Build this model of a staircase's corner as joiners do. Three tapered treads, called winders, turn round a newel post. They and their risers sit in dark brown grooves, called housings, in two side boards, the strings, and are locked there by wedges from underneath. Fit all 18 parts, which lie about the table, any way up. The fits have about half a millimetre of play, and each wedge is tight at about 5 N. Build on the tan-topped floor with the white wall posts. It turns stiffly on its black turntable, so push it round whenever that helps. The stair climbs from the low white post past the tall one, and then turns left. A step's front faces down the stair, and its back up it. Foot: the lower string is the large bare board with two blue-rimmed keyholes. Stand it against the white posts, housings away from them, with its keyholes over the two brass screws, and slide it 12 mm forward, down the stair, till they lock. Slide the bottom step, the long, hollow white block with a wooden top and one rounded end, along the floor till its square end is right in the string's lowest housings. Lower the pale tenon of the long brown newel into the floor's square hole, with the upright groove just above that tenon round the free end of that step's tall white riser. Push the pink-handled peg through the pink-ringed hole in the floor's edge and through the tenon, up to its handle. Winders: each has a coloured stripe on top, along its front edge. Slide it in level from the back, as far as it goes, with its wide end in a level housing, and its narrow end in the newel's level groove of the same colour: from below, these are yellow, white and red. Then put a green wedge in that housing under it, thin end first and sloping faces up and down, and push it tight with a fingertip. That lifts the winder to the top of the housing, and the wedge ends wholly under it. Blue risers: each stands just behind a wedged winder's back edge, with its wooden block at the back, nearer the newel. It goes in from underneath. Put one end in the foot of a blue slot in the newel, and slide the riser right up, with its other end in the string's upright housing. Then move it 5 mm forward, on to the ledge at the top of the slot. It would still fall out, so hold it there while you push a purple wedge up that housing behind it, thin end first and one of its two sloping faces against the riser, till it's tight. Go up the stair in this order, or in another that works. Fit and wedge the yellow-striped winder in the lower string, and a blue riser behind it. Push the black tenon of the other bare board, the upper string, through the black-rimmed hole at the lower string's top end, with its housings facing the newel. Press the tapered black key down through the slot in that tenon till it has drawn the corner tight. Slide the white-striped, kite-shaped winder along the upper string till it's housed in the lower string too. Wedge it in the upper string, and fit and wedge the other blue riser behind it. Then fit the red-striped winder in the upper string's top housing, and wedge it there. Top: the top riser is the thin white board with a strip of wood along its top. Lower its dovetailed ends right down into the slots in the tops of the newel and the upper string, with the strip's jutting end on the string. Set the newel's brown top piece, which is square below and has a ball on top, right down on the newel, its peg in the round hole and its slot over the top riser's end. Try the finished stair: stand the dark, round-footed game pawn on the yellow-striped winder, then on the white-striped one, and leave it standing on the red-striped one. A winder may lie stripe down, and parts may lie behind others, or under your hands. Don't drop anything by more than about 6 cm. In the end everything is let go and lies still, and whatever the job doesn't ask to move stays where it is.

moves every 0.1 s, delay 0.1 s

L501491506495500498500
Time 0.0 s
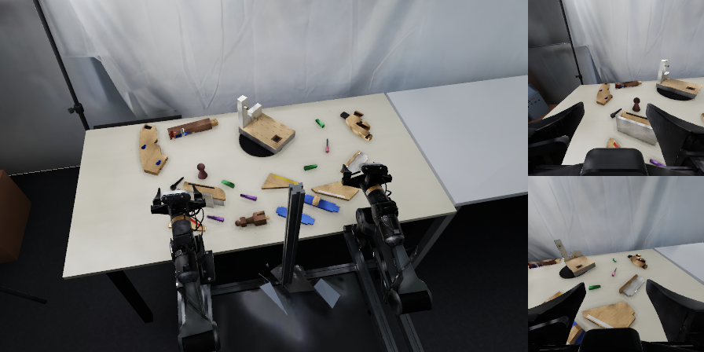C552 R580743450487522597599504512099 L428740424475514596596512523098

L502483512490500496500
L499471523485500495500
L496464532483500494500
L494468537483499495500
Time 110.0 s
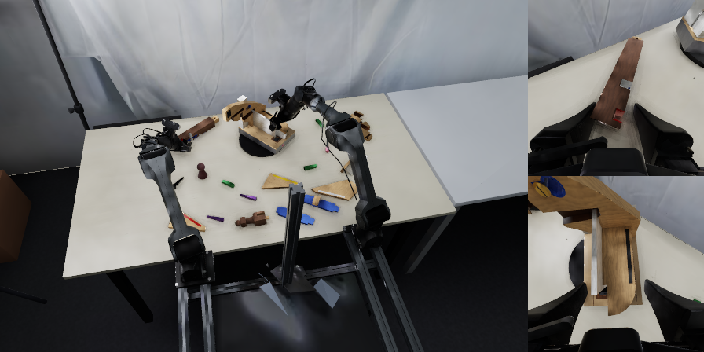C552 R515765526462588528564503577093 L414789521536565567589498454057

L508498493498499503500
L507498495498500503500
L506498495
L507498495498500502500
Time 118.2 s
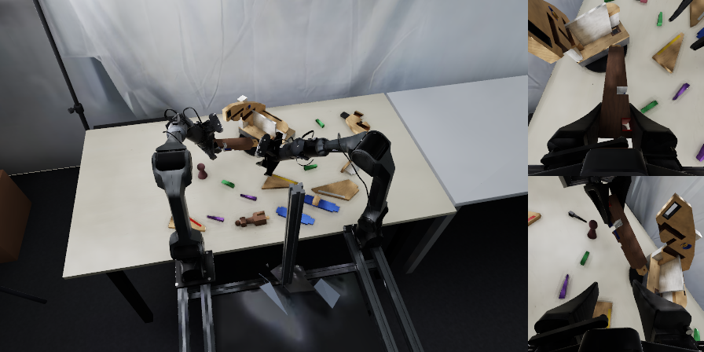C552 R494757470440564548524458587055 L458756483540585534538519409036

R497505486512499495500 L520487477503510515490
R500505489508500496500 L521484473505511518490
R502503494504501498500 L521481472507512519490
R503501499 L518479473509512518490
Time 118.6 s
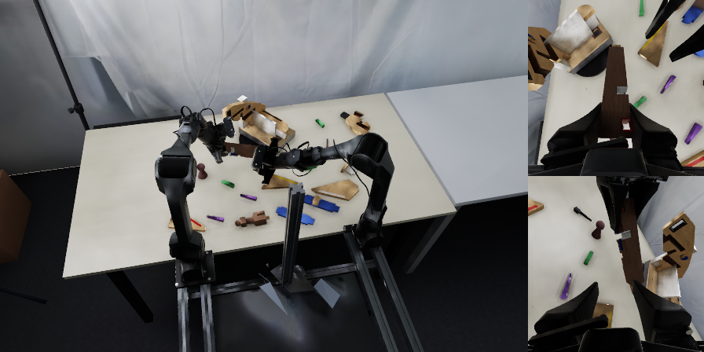C552 R493757466442562553520448583055 L464752476531590532523525406036

R503501500 L516478475510512518490
R503501499 L513476477512511518490
R503501499 L512474478514510517490
R503501499 L510471480516510516490
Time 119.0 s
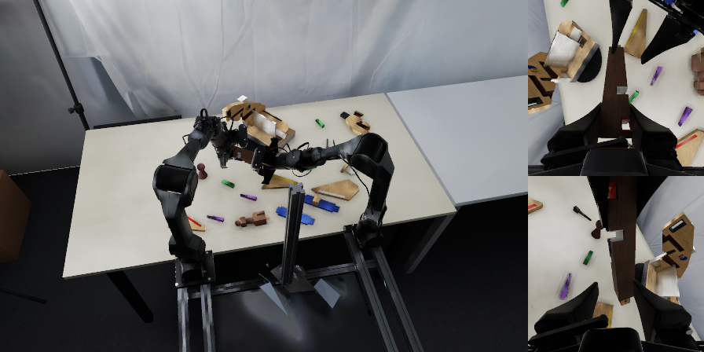C552 R493757466442562553520448583055 L471745465516591538499538408036

R503501499 L508471483516509514490
R503501499 L505478490513506509490
R502500499 L504488499511505507490
L505497505511505506490
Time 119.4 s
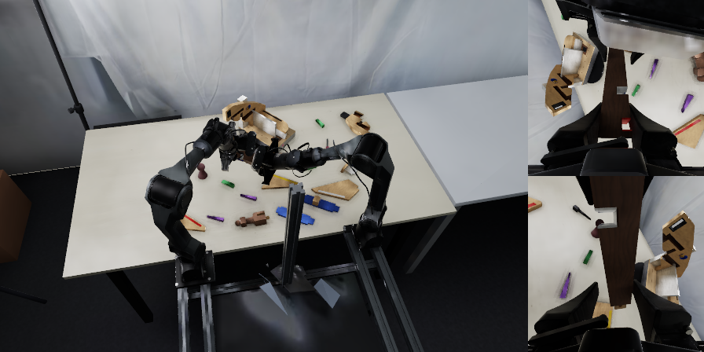C552 R493758466442562553521448583055 L473738460508588547485548413036

L506503510510503504490
L505504513509502501490
L505503514507501499490
L505504513505501499490
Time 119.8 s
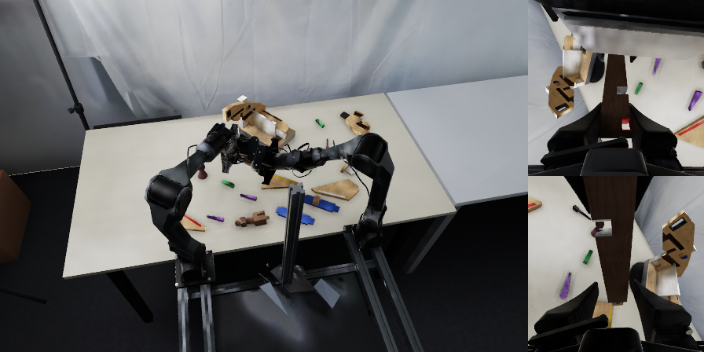C552 R493758466443562554521448583055 L474741462506586551480551416036

L504504512505500499490
L503503512505500499490
L502501510505500498490
L503498508505501498490
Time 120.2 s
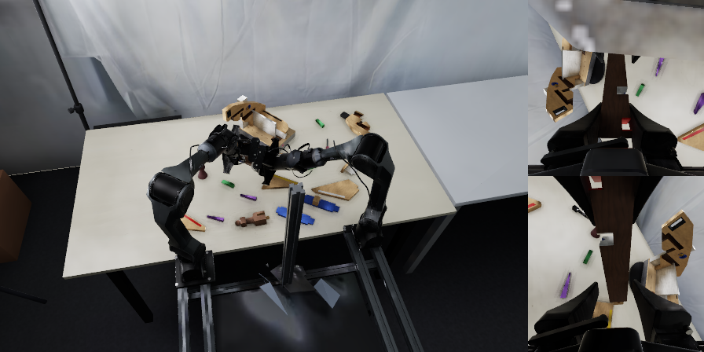C552 R493758466443562554521448583055 L474744463506586551480551416036

L503497507504501499490
L503496507504501499490
L502496507504501499490
L502495506505501499490
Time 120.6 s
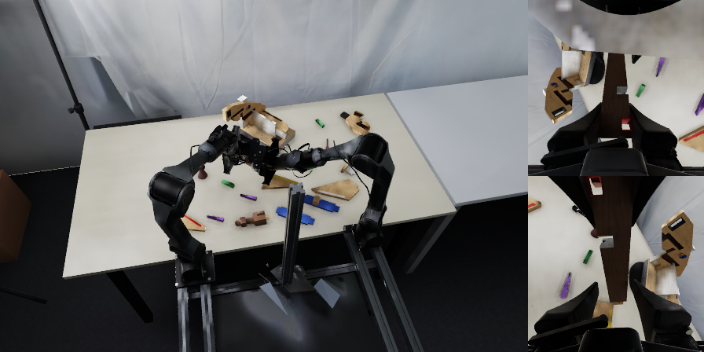C552 R493758466443562554521448583055 L474744463506586551480551416036

L503495506505501499490
L503495506505501499490
L503494507504500498490
L502495507504500498490
L503485507505500499490
R500500501501500499500 L503477508505501499490
L502476508505501499490
L505482510507502498490
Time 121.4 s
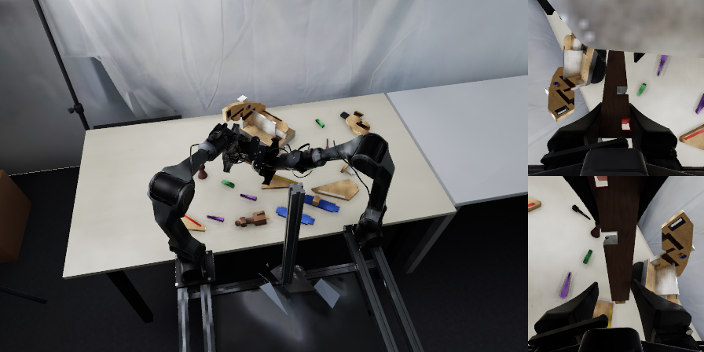C552 R494758466443562554521447582055 L474742464505586551479551417036

L509486512508502497490
R498501499 L511490513509503495490
R498501499 L512492514510503495490
R498501499 L513494515511503495490
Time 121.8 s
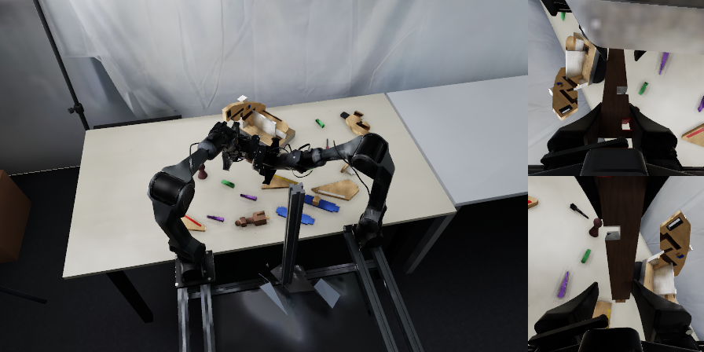C552 R494757467444561556522446581055 L474741465506585553478553418036

R498502498 L514495514510503494490
R498502497 L514495514510503494490
R497502497 L512494512509502495490
R497502497 L511493509508502496490
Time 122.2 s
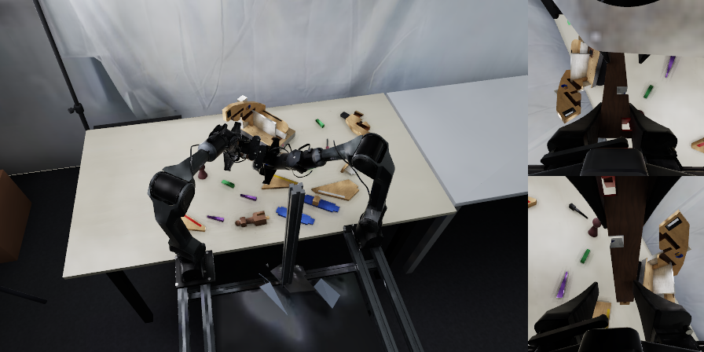C552 R494757467444561556522446581055 L476743467509582556478557421036

R498502497 L509492508507501496490
R498502497 L509492507506501497490
R498502498 L509491506505502497490
R498502498 L509491506505502497490
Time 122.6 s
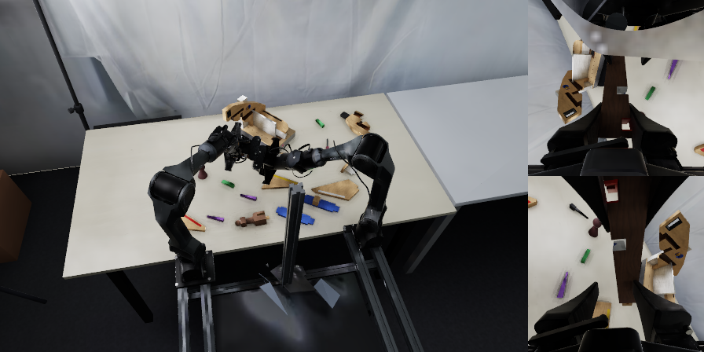C552 R494757467444561556522446581055 L476743467510581557479558421036

R498502498 L508491506506502497490
R498502498 L508491506506502497490
R498502498 L508491506505502497490
R498501498 L508491506505502497490
R498502498 L508491506506502497490
R498501498 L508491506506501497490
R498501498 L508491506505501497490
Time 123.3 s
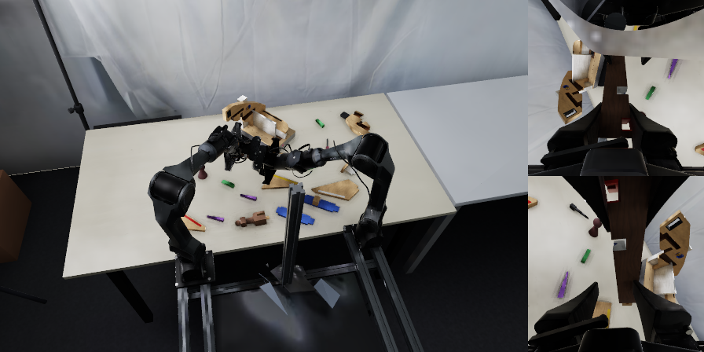C552 R494757467444561555522446581055 L476743467510581557478558421036

R498501498 L508491506505501497490
R498501498 L509491506505501497490
R498501498 L508491506505501497490
R498501498 L508491506505501497490
R498501498 L508491506506501497490
R498501498 L508491506506501497490
R498501498 L508491506505501497490
R498501498 L508491506505501497490
R498501498 L508491506505501497490
R498501498 L508491506505502497490
R498501498 L508491506506502497490
R498501498 L508491506506502497490
R497502497 L506485504504501498490
R496502496498498500500 L504478502503500499490
R496502497 L507477504505501498490
